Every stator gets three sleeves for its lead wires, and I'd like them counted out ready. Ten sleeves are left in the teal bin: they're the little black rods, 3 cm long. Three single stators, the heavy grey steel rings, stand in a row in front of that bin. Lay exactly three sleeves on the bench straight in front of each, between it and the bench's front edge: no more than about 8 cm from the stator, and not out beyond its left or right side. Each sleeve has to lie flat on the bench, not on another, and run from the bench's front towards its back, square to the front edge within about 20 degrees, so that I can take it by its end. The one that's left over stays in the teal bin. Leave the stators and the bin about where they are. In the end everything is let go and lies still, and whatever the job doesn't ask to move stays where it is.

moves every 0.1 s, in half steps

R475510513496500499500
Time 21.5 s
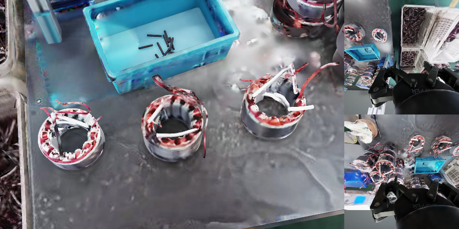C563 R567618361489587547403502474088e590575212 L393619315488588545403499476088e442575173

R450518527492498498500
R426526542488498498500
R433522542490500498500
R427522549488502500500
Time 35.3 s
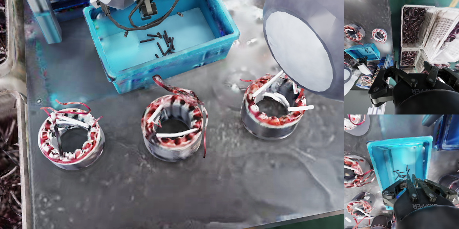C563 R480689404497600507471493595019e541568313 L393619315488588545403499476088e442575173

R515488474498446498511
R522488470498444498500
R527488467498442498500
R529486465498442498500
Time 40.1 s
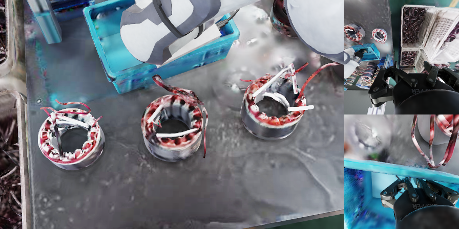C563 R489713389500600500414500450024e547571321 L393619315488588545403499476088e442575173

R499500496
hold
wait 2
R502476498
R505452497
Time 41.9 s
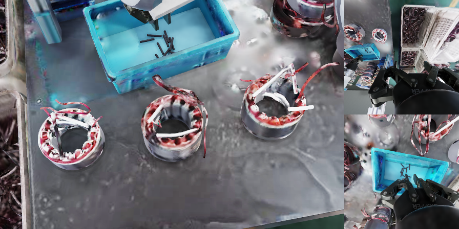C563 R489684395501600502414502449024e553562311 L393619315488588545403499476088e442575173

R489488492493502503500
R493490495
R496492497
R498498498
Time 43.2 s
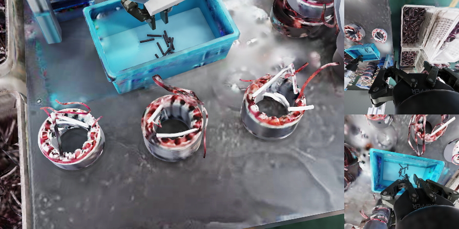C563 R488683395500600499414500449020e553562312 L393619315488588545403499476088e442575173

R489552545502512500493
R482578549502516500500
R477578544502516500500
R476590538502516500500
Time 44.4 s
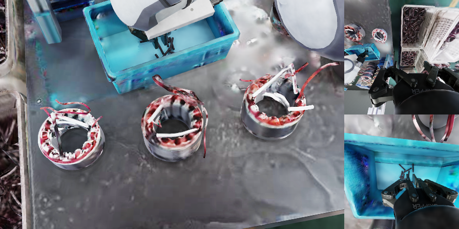C563 R487709400500600497410498457017e546575324 L393619315488588545403499476088e442575173

R490530518506504499500
R490524520506504499500
R490522520506504499500
R490522520506504499500
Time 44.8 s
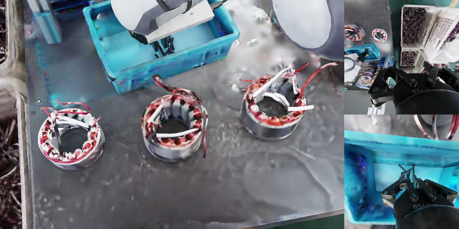C563 R487711400499600497410498457017e545576325 L393619315488588545403499476088e442575173

R490520518506504499500
R490520518506504499500
R492520519504504499500
R492518519505504497500
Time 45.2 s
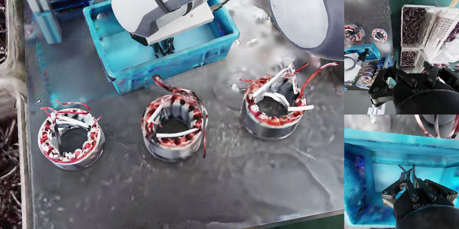C563 R487712400499600497410498457017e545577326 L393619315488588545403499476088e442575173

R492516519505504497500
R490514518507504497500
R490512518506504499500
R493512517506504499500
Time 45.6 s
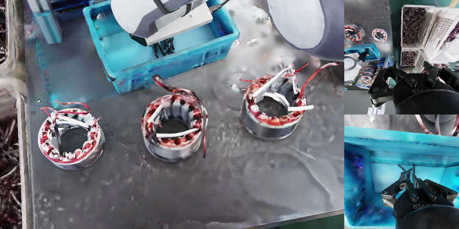C563 R487713401499600498409498458017e544577326 L393619315488588545403499476088e442575173

R495510517
R496508511
R496506507
R500504502
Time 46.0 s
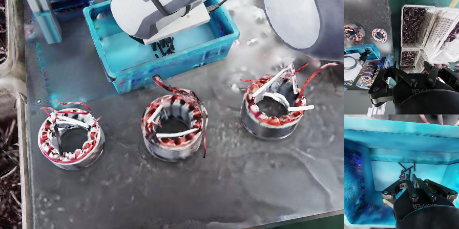C563 R486714403500600500409500459017e544578327 L393619315488588545403499476088e442575173

R500504500
R500504498
R500504498
R500504498498500500483
R500504498498500500483
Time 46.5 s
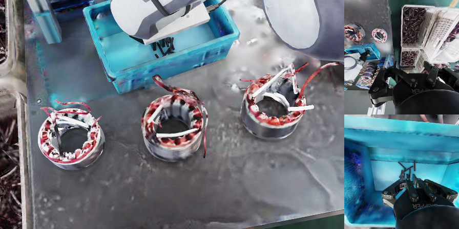C563 R486714403500600500409500459010e544579327 L393619315488588545403499476088e442575173

R500504498498500500484
R502504498
R502502498
R502502498
R505482497
R507462495
R507426497
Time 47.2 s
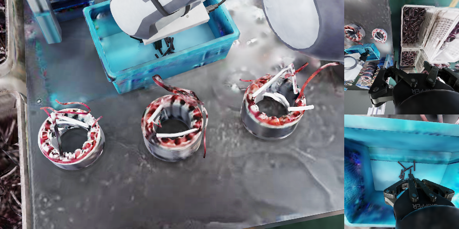C563 R485713403500600500409500459004e544578326 L393619315488588545403499476088e442575173

R508390500
R512356500
R515334499
R513346496
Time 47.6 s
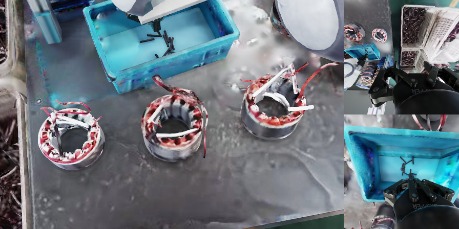C563 R486699406501600502409501459004e546573323 L393619315488588545403499476088e442575173

R509368494
R507412487
R504448482495498503496
R502472480493498505496
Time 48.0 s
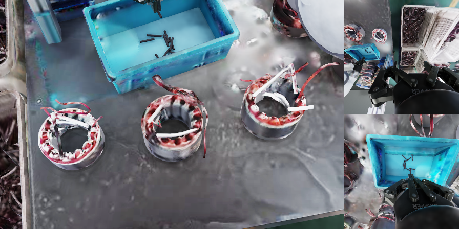C563 R486687408502600503409503460004e549569319 L393619315488588545403499476088e442575173

R502480478493498505496
R502480478493498505496
R502480478493498505496
R502480480493496505496
R503480484495496503496
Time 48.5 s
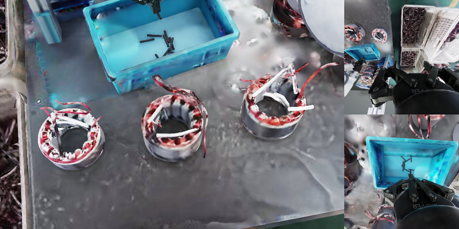C563 R486687406500600500409500459004e549569319 L393619315488588545403499476088e442575173

R504482489
R504490491
R504498493
R501504494
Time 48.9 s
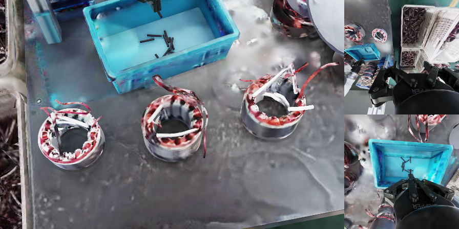C563 R487684405500600499409500458004e550567318 L393619315488588545403499476088e442575173

R500506498
R500504502
R497502505
R497500505
R497500505
R497500505
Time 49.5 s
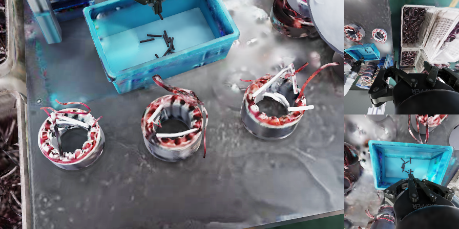C563 R487685404500600499409500458004e550567317 L393619315488588545403499476088e442575173

R497500505
R497502505
R499502504
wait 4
R486492477500502500496
R473484452500504500496
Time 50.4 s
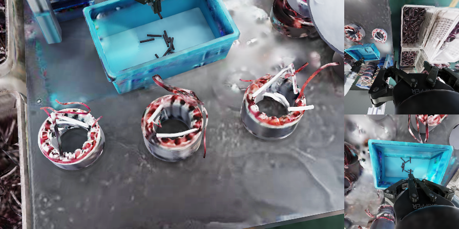C563 R487685405500600499409500458004e550567317 L393619315488588545403499476088e442575173

R472482447
R465482428500508498496
R464484415500510498496
R462488403500512498496
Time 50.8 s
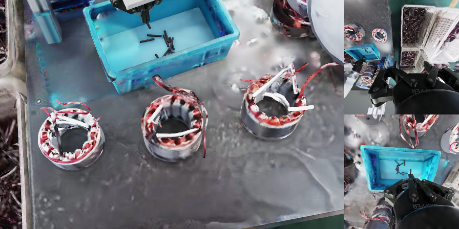C563 R480683396500600499409499459004e549565314 L393619315488588545403499476088e442575173

R473490419502510498496
R474492417502510498496
R476492418502512500496
R469492408502512500496
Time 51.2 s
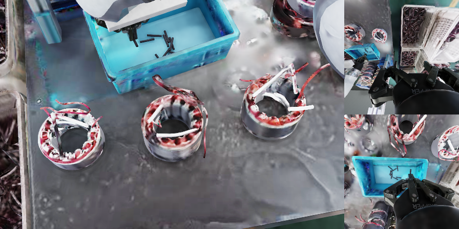C563 R475683387500600499408499460004e548563310 L393619315488588545403499476088e442575173

R476492424502512498496
R475490420502512498496
R474490417502512498496
R469492410502512498496
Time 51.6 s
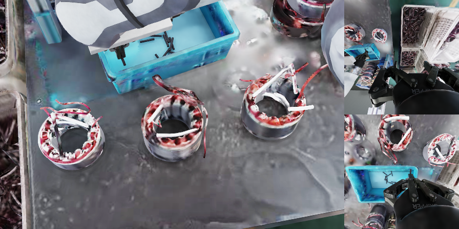C563 R469683375500600499407499464004e547561305 L393619315488588545403499476088e442575173

R476492426502510498496
R474492424502510498496
R473490421502510498496
R468492414502512498496
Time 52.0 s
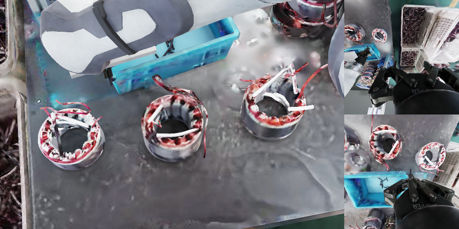C563 R463683364500600499406499466004e547559302 L393619315488588545403499476088e442575173

R476492428502510498496
R476492426502510498496
R474490424502510498496
R470490415504512499496
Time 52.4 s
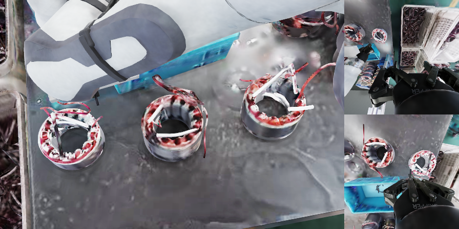C563 R458683353500600498405499469004e545559299 L393619315488588545403499476088e442575173

R477490430504510501496
R476490426504510499496
R476492424504510499496
R472492417504510499496
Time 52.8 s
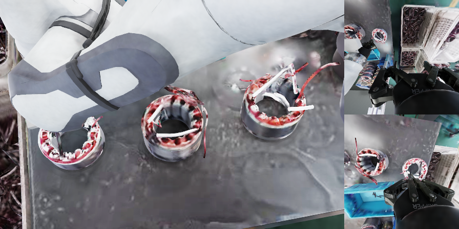C563 R452683342499600498404499471004e544558296 L393619315488588545403499476088e442575173

R477492432504508499496
R475492430504510499496
R475492430504510499496
R471494421504510499496
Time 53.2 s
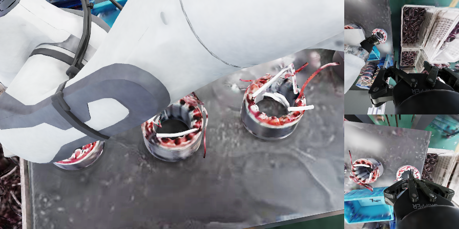C563 R447683332499600497403499474004e543558293 L393619315488588545403499476088e442575173

R478494435504508499496
R479516441505510497496
R482538447507510497496
R478560447507510497496
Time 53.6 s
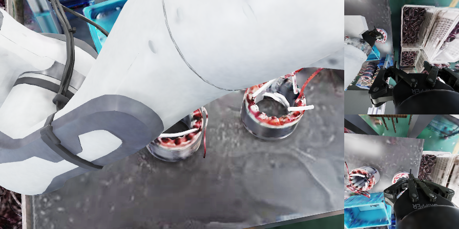C563 R443684322499600497403499477004e541558291 L393619315488588545403499476088e442575173

R481556462507508497496
R483572472505506497496
R487584485504506499496
R487596491506506499496
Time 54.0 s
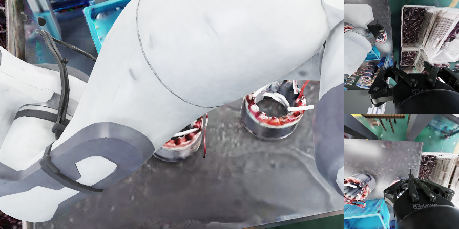C563 R441693316499600497402498479004e536561293 L393619315488588545403499476088e442575173

R491582494507506497496
R495582497507504497496
R494580501505502497496
R493570505506502499496
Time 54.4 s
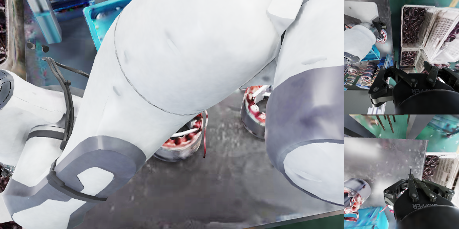C563 R441705315499600497402499480004e531566296 L393619315488588545403499476088e442575173

R493562507506502499496
R493548507506502499496
R491538504507502497496
R491526504507502497496
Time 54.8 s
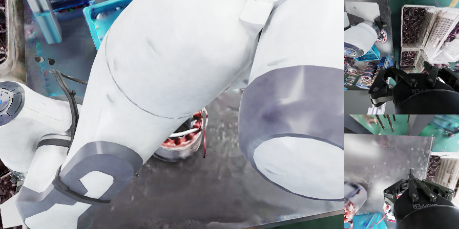C563 R441712315499600497402499480004e528569298 L393619315488588545403499476088e442575173

R489520504507502497496
R489514506506502499496
R489512506506502499496
R491510506506502499516
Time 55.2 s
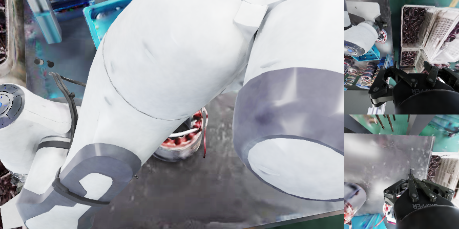C563 R441713315499600497402499480004e527569298 L393619315488588545403499476088e442575173

R491510506506502499516
R495464503506504499516
R502418502507504497506
R508374510505504497500
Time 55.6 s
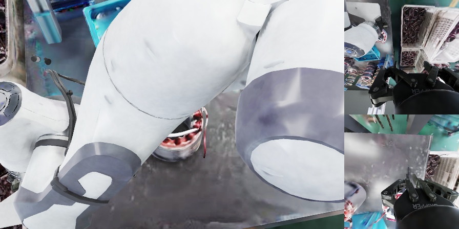C563 R440709316499600499402498480020e529568297 L393619315488588545403499476088e442575173

R520340514503506496500
R538334534501508496508
R555344554500506498508
R568394569498504498507
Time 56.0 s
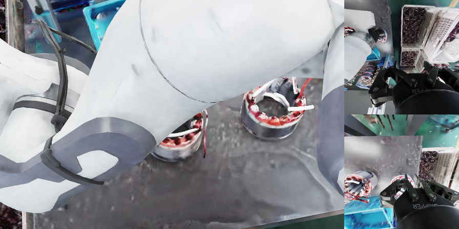C563 R442687323499600501401499484028e538560292 L393619315488588545403499476088e442575173

R573442574
R575480572
R558498546
R554502545
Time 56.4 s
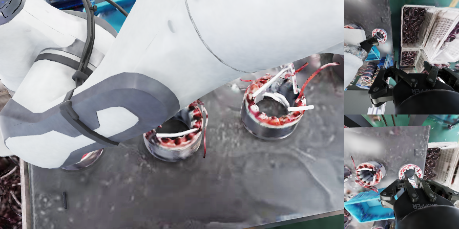C563 R450683335500600501401500485028e544557292 L393619315488588545403499476088e442575173

R551496549496502499500
R557494560
R548492546
R551492551
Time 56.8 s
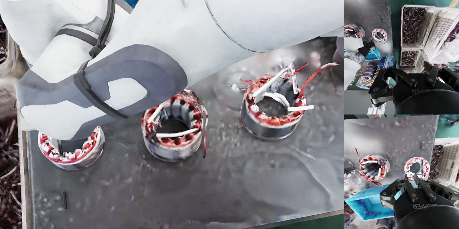C563 R456683345500600501401500486028e546557294 L393619315488588545403499476088e442575173

R551490553498502500500
R555490562
R546490546
R545490550
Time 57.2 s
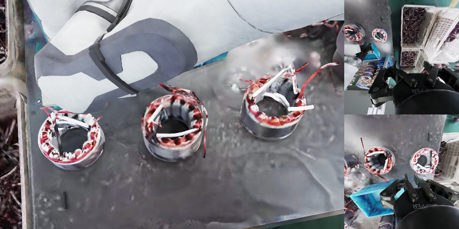C563 R463684354501600501401501488028e547557296 L393619315488588545403499476088e442575173

R546488554496500501500
R548488565
R539488551496502501500
R538490554
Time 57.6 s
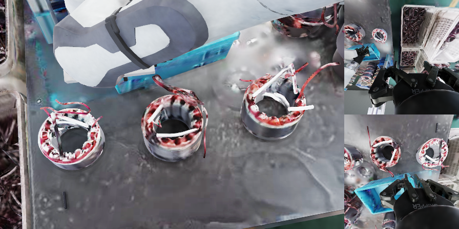C563 R469683363501600501401501488028e549557298 L393619315488588545403499476088e442575173

R538492556
R542492567496502501500
R532494553
R533498558
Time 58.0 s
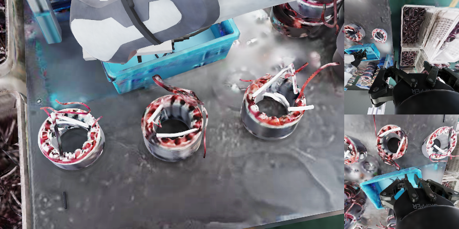C563 R476682373500600503400500490028e551557300 L393619315488588545403499476088e442575173

R533502560494500501500
R537504571494500501500
R527504556494500501500
R529506561492502498500
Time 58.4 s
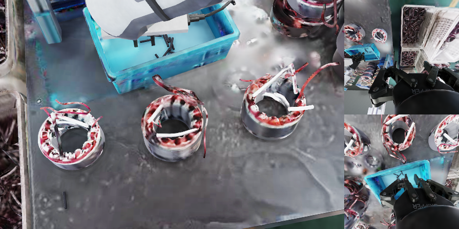C563 R482682383500600503400500491028e551558303 L393619315488588545403499476088e442575173

R530506563492502498500
R535506572494502501500
R525506558494500501500
R524524556494500501500
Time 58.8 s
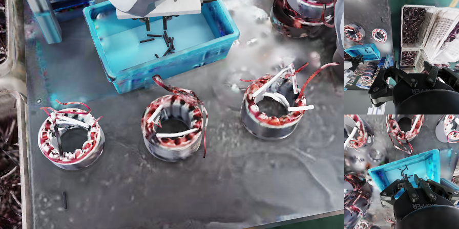C563 R488682393500600503400500493028e551560307 L393619315488588545403499476088e442575173

R522542553494500501500
R523558558494500501500
R515550548494500501500
R508564542
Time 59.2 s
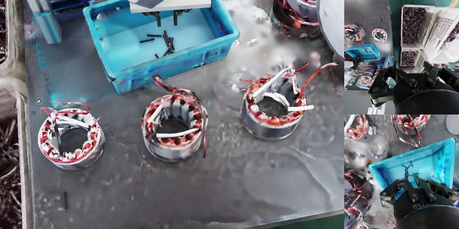C563 R493689399501600501400502493028e550564313 L393619315488588545403499476088e442575173

R501574535
R498582530
R497570526
R496564520
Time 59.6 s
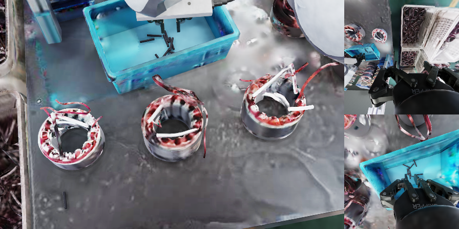C563 R494700403501600501400501494028e548569319 L393619315488588545403499476088e442575173

R495554515
R494546511
R495538507
R495532507
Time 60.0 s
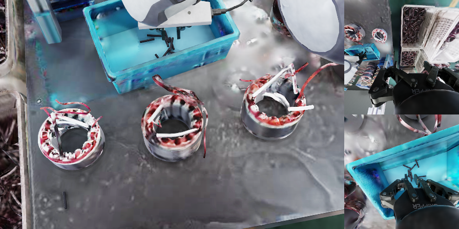C563 R494706403501600500400501494028e546573322 L393619315488588545403499476088e442575173

R495528505
R497524505
R497518505
R497516505
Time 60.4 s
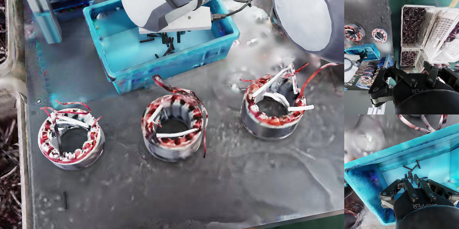C563 R494709403501600500400501494028e546574323 L393619315488588545403499476088e442575173

R497516505
R497514505
R497514505
R497514505
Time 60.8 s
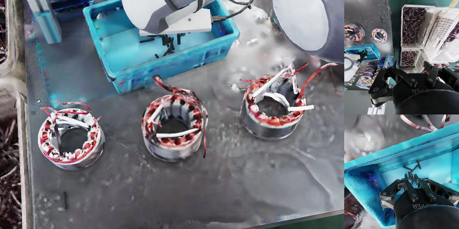C563 R494711403501600500400501494028e545575324 L393619315488588545403499476088e442575173

R497512505
R497510505
R497508505
R497506505
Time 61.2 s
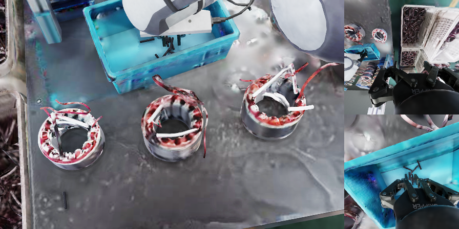C563 R494712403501600500400501493028e545575324 L393619315488588545403499476088e442575173

R497506505
R497504504
R498502502
hold
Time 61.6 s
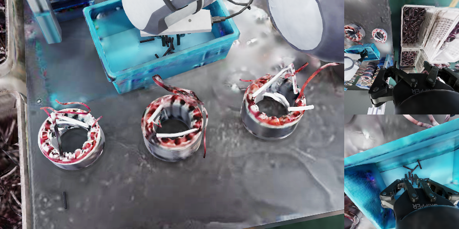C563 R493712404500600500400500493028e545576325 L393619315488588545403499476088e442575173

hold
hold
hold
R500498498500500500472
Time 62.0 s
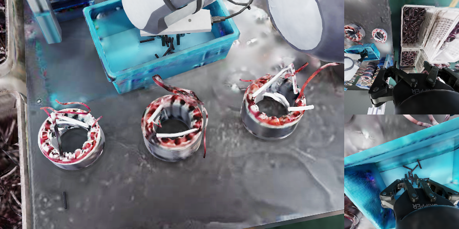C563 R493712404500600500400500493028e545576325 L393619315488588545403499476088e442575173

R500498498500500500472
R500498498500500500473
R501498496500500500489
hold
